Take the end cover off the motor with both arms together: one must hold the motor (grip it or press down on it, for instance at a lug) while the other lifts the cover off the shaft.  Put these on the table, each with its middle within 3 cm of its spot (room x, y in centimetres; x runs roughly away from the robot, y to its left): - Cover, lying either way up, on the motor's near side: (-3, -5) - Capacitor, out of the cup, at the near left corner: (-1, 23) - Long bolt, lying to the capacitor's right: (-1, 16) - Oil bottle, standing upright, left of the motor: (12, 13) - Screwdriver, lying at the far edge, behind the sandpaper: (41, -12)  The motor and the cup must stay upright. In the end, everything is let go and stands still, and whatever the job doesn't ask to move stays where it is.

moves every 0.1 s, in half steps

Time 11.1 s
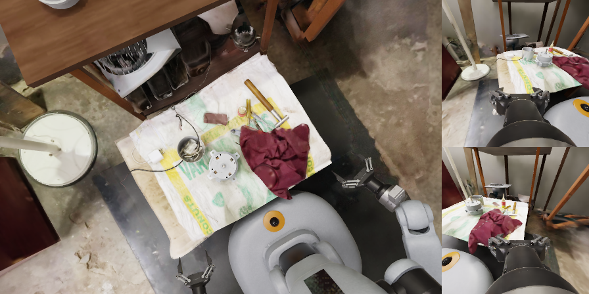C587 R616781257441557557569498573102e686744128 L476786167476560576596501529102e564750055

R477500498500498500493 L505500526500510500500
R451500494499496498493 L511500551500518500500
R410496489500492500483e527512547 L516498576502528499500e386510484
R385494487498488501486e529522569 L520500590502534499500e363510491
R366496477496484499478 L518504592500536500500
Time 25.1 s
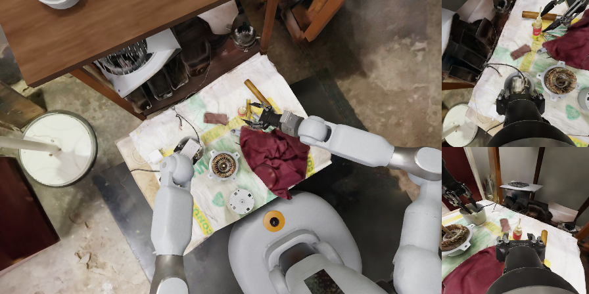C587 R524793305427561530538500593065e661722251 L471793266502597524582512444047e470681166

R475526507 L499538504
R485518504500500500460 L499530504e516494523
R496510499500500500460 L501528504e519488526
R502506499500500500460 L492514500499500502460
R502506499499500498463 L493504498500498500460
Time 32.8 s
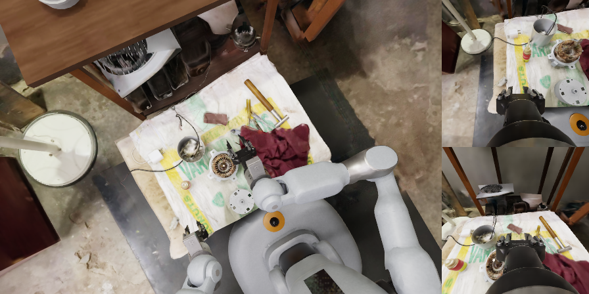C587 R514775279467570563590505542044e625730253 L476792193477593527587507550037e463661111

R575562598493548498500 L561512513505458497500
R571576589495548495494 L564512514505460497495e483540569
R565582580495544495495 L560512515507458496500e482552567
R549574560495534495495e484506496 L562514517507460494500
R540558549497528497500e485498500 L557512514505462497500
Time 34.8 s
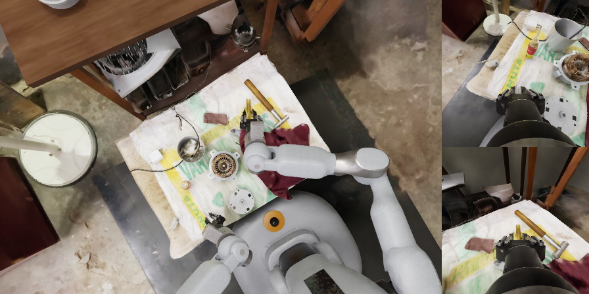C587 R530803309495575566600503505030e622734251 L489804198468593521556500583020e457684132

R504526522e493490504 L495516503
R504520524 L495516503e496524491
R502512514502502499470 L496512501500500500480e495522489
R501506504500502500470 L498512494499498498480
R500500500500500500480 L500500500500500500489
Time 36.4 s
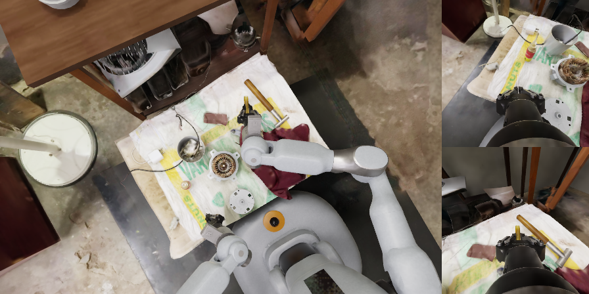C587 R528799314495574567600502505014e619730252 L489800200469592522555499583004e457686127

hold
hold
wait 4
R479500506499484498490 L480498493498520499497
R455500510499468498490 L459494486498542499497
R441500513502458499490 L443490480500546500497
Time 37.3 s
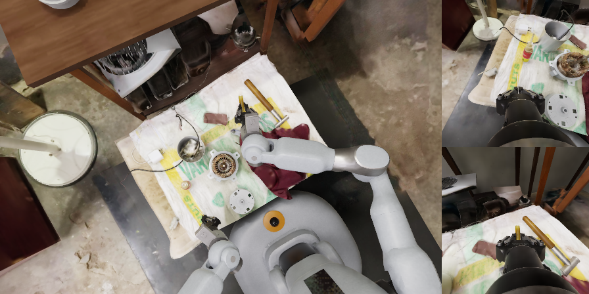C587 R521799315485575565598502520014e619728253 L484799198474593527572500570004e457685117

R440502516502454499490 L446490477500548500497
R441502518501454498490 L453502479500540500497e517520390
R441500520503456497490 L457514485500530500497e515526417
R441498520504456499490e493482506 L475524492502514499497
R440500516502454499490e485478506 L489530497
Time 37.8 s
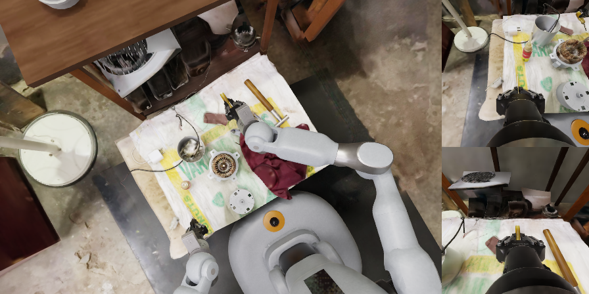C587 R504799318460574554581501559014e619723255 L475801195482592534588500547004e459688096

R441502518499454498490 L499528498
R439500520501456498490 L499522498
R446506523503460497490 L498510501500500500514
R453514519503464497490 L500504500500500500513
R479530514501480498490 L500502500498500499511
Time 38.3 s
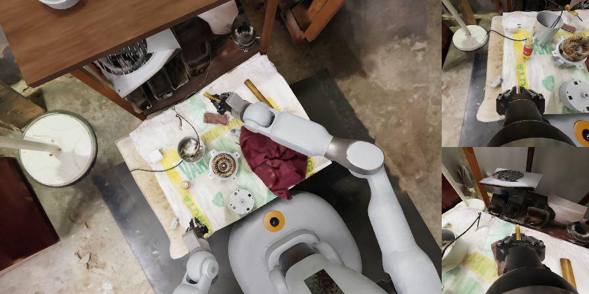C587 R490801321443574536554501584014e610718255 L475805195483593533588500547014e459689098

R497538511
R502538501
R500532494
R499518496500500500521
R501510496500500500521e494494500
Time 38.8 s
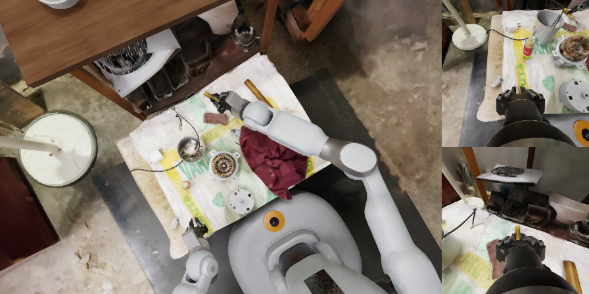C587 R490806322443574536554501584022e607719254 L475805195483593533588500547015e458688099

R499506496499498498518e494492502
R499504498501498498505
hold
R499502496
R498504494
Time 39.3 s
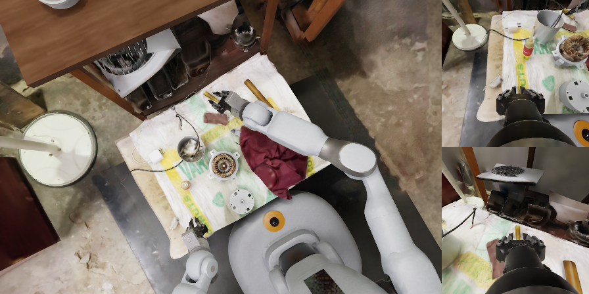C587 R490806322444574536554500584033e606718254 L475805195483593533588500547015e458688099

R499504496
R499504496
R499504496
R499504496
R499504496
R499504496
R499504496
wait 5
R504476499 L501472498
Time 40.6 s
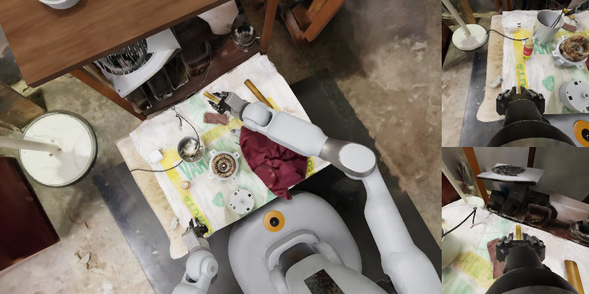C587 R490807321444575536554500584033e608718254 L475804195483593532588500547015e459689097

R509452496 L501442496
R526418487501500502515 L511410480502500501532
R539402477501500502515 L523394461504500501532
R551400466501498502531 L530408457504502499540
R551404458501498502524 L526428466504502501529
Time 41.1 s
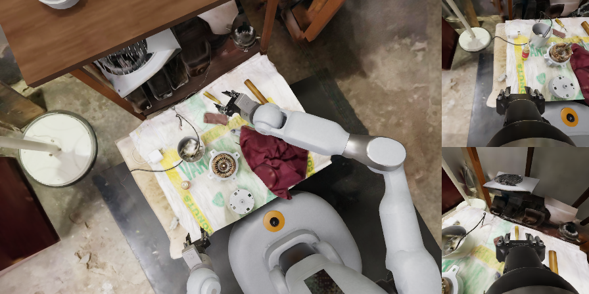C587 R500788316444575536554499584059e623710259 L479785186483593532588500547056e466692079

R544424464501498502527e570446513 L514460482502500501519
R534440470501498502515e550444508 L508484498502500501508
R521468486502498499509
R510488497
hold
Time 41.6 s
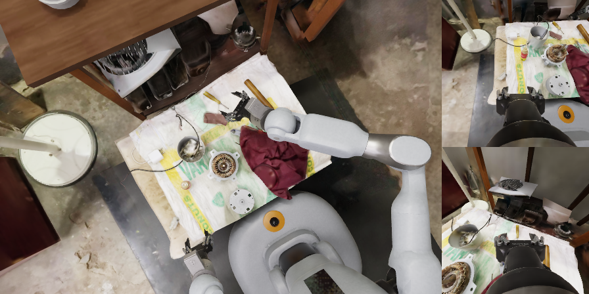C587 R505779312443574536553500585079e632702261 L480781185483593533588500547069e468694075

hold
hold
hold
hold
hold
hold
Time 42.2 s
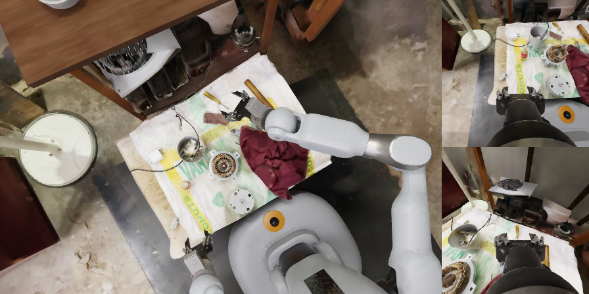C587 R505779312443574536553500585080e633702261 L480781185482593533588500547069e468694075

hold
hold
hold
hold
hold
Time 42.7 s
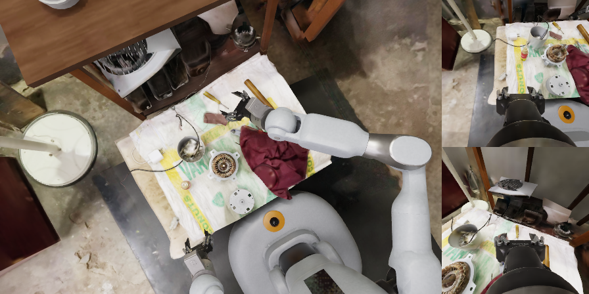C587 R505779312443574536553500585080e633702261 L480781185482593533588500547069e468694075

hold
hold
hold
hold
hold
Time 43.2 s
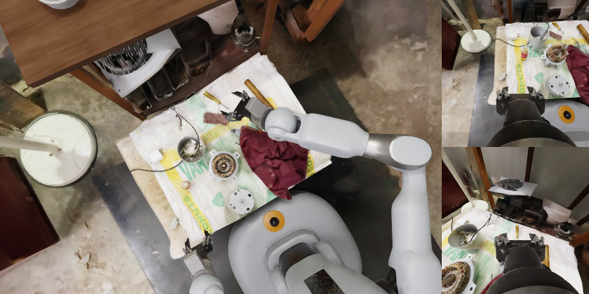C587 R505779312443574536553500585080e633702261 L480781185482593533588500547069e468694075

done
